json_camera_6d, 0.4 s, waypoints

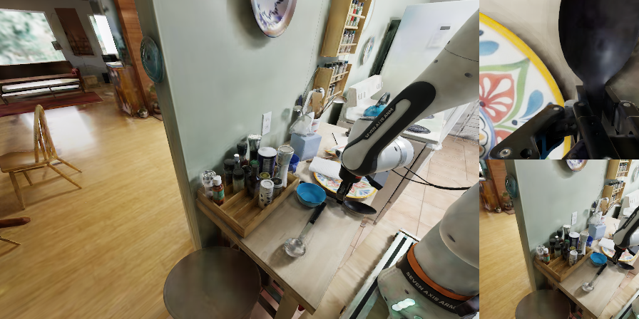R 414 163 733, 4 84 54, -70 41 -59, 21. Camera 568, 0 -82 -57
{"arm": {"position": [0.414, 0.163, 0.733], "rotation": [0.716, 0.352, -0.603, -0.697, 0.406, -0.591], "gripper": 0.021}}

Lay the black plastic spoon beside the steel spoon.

{"arm": {"position": [0.415, 0.147, 0.722], "rotation": [0.716, 0.349, -0.604, -0.697, 0.404, -0.592], "gripper": 0.000}}
